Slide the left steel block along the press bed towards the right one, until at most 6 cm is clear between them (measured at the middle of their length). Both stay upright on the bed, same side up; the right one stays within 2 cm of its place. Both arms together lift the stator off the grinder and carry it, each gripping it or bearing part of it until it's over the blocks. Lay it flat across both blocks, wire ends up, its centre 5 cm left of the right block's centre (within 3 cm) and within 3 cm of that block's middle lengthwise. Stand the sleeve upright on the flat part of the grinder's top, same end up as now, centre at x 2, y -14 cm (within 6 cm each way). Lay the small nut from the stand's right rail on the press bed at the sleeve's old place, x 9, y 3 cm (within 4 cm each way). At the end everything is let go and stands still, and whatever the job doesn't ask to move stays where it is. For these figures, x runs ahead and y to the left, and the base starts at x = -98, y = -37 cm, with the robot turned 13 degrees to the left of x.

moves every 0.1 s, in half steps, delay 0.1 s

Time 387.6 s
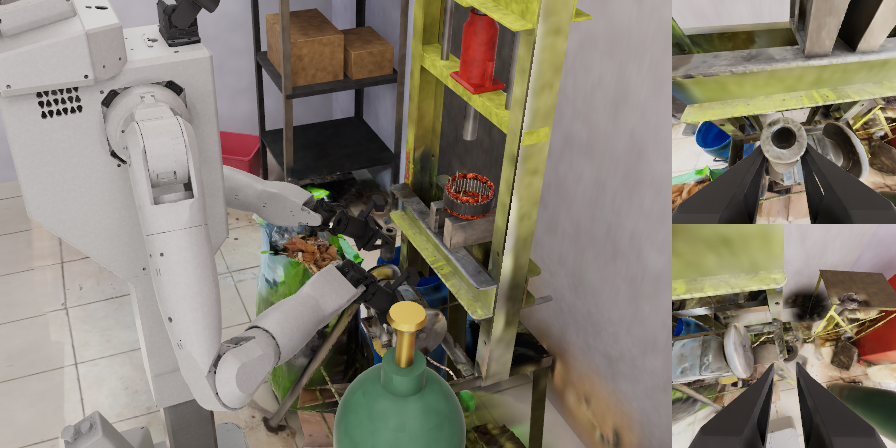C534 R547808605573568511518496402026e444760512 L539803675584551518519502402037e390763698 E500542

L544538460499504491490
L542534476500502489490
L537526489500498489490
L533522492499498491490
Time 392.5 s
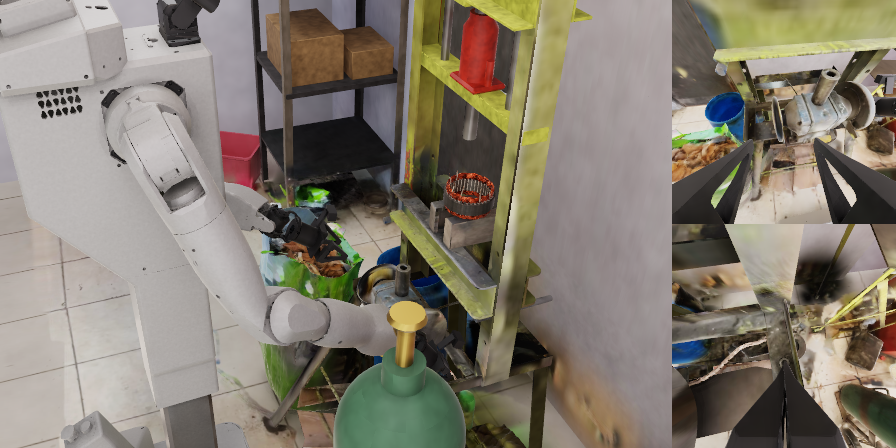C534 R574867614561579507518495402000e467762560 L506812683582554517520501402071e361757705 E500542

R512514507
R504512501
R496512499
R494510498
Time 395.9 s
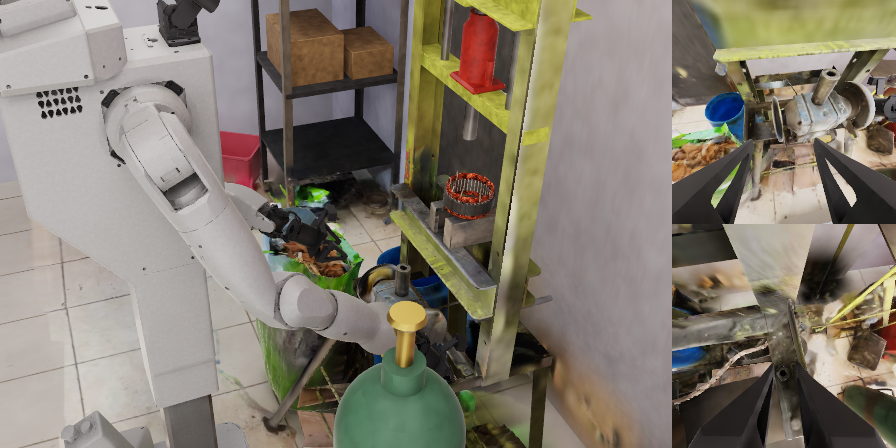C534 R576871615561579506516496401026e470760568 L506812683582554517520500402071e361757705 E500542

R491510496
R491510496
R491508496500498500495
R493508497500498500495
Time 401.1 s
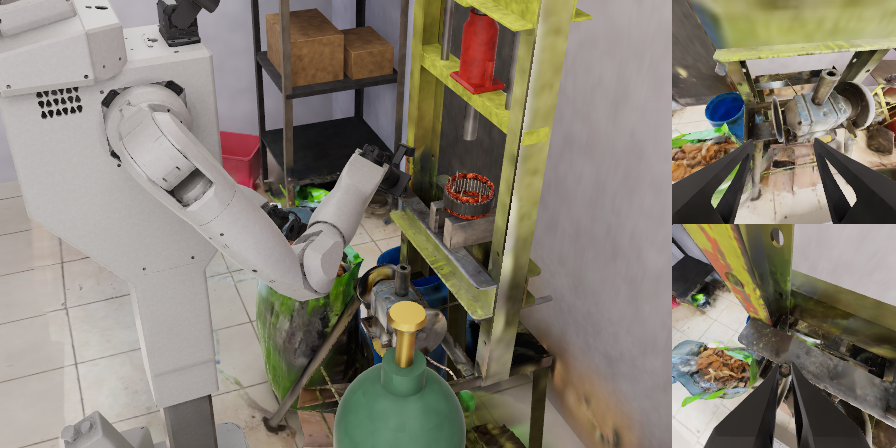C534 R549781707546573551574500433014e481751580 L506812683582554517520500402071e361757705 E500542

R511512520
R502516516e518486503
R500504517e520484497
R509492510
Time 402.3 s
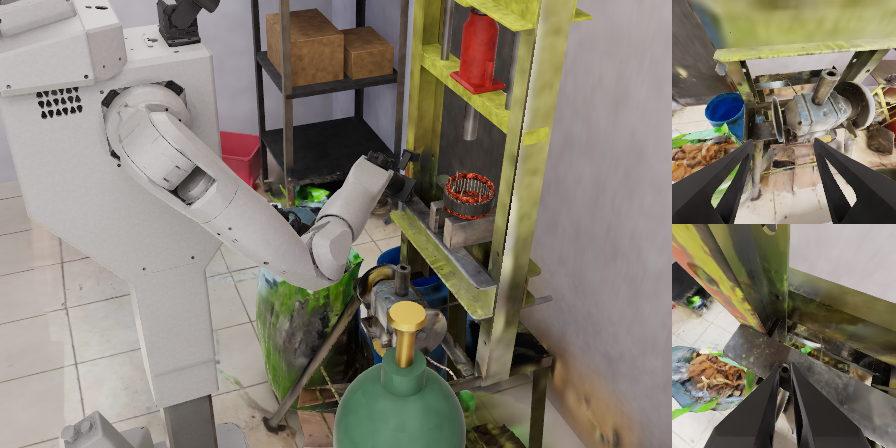C534 R552787710547572551574500433014e486747582 L506812683582554517520500402071e361757705 E500542

R502492505
R501494503
R501494503
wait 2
R499498502500498500521
R500498500500498500521
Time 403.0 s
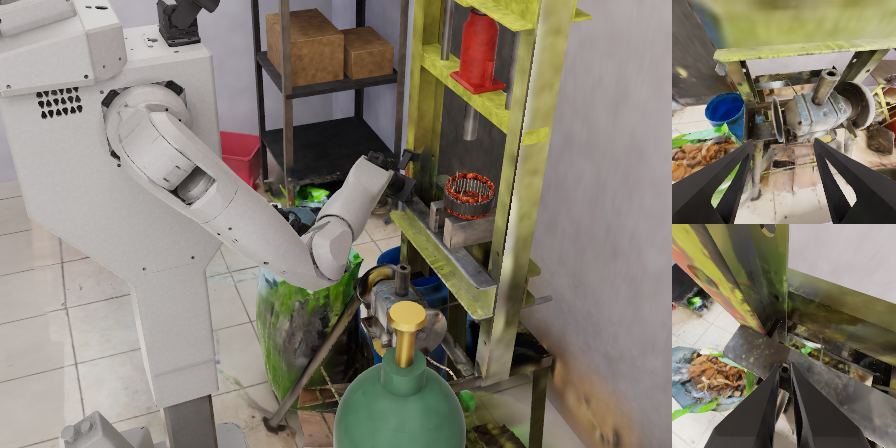C534 R553787710547571552574500432016e486747582 L506812683582554517520500402071e361757705 E500542

R502498501500500500517
hold
hold
hold
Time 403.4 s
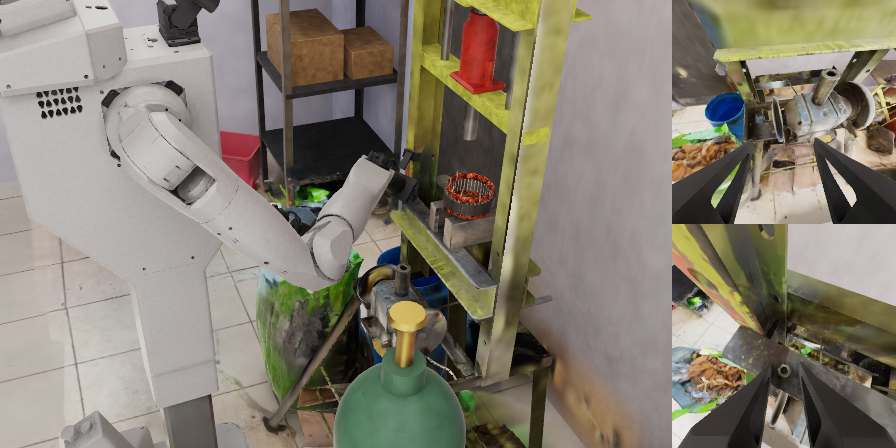C534 R553787710548571552574500433034e486747581 L506812683582554517520500402071e361757705 E500542

hold
R493488495
R487476490
R470466479
R460468465
R444476447e497518434
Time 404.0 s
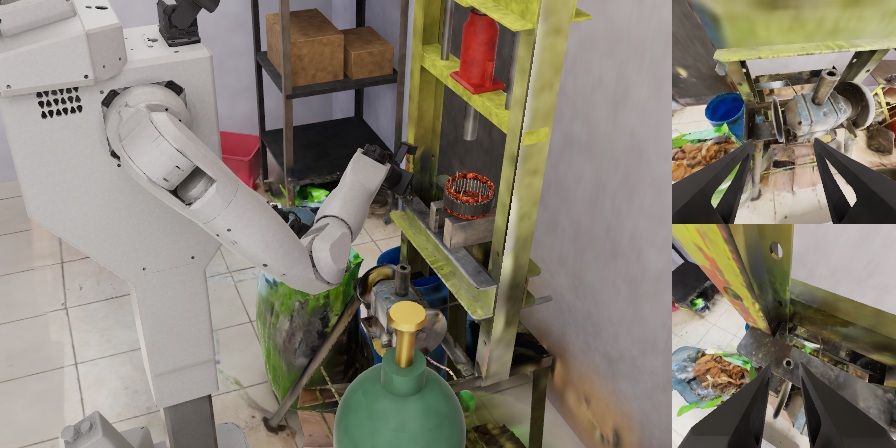C534 R549780708548571552574500433034e486748578 L506812683582554517520500402071e361757705 E500542

R432478438e494520424
R440476439
R447478444
R457488461
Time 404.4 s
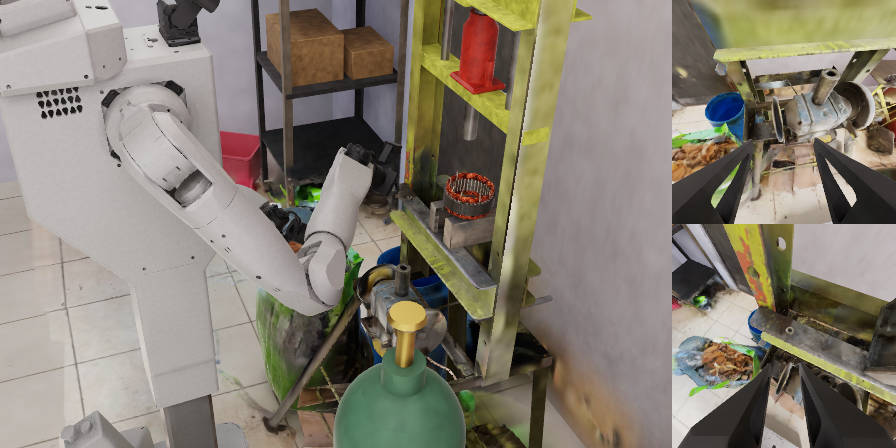C534 R538774697548571552574499432034e484752567 L506812683582554517520500402071e361757705 E500542

R469494476e502502468
R487500488e510494480
R502494494
R508494497
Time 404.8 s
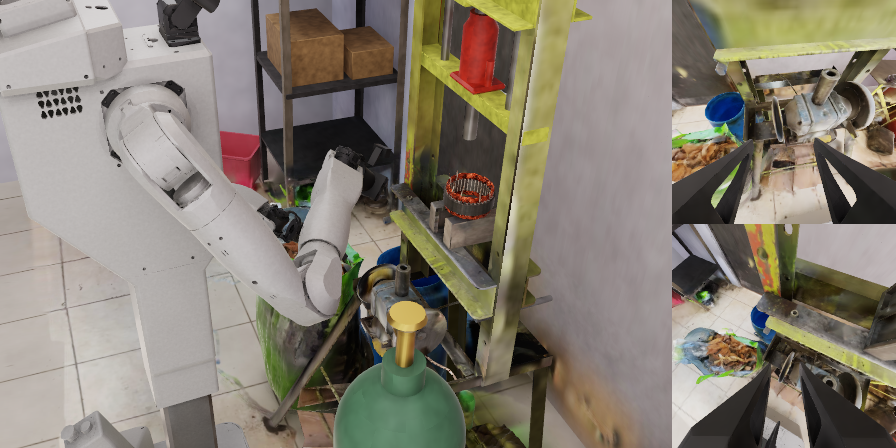C534 R531774693546572552574500433034e483753561 L506812683582554517520500402071e361757705 E500542

R504494500
R503496499
R502496501
hold
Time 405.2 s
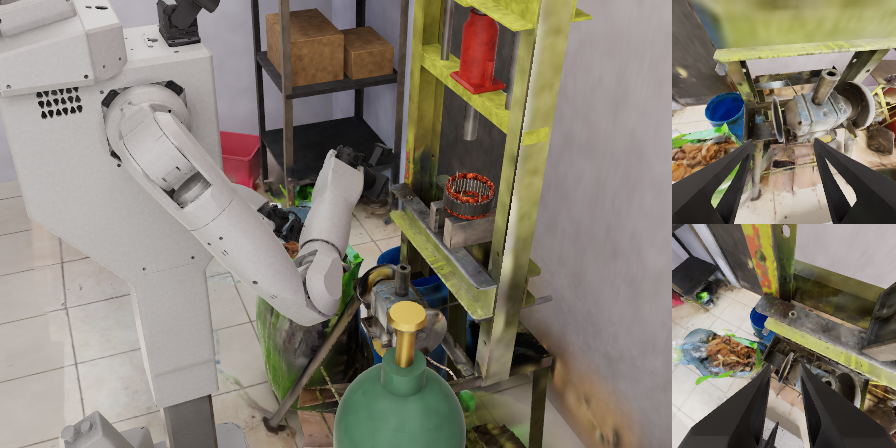C534 R532774693547572552574500433034e483753561 L506812683582554517520500402071e361757705 E500542

hold
hold
hold
hold
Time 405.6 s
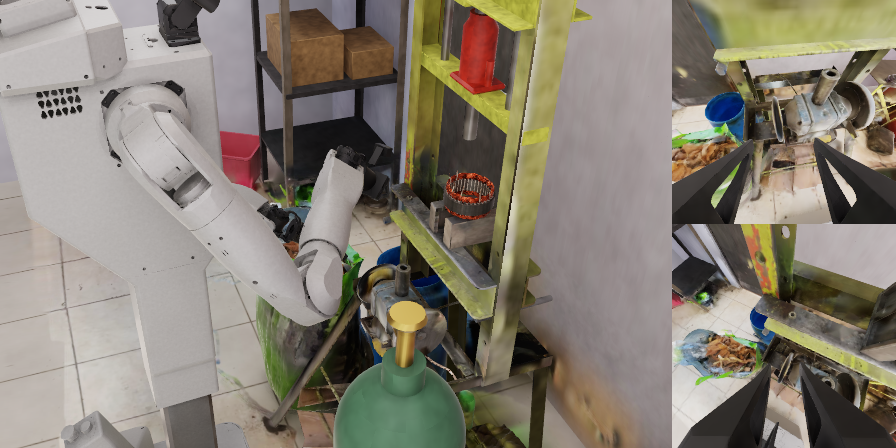C534 R532774693547572552574500433034e483753561 L506812683582554517520500402071e361757705 E500542

hold
hold
hold
hold
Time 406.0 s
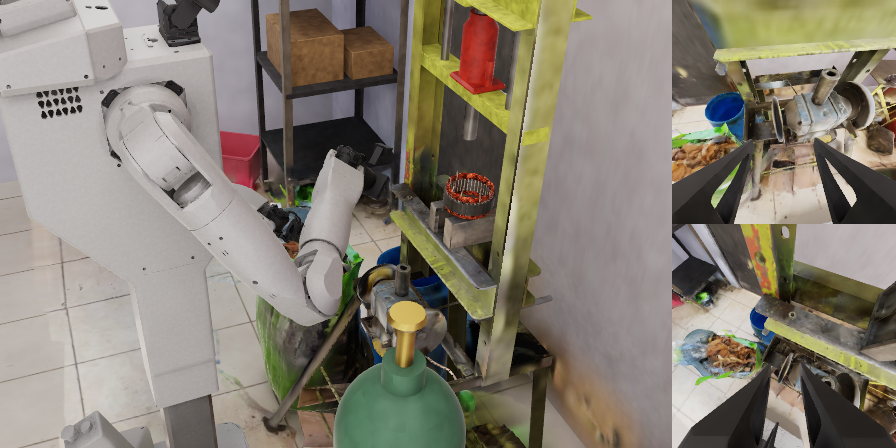C534 R532774693547572552574500433034e483753561 L506812683582554517520500402071e361757705 E500542

done
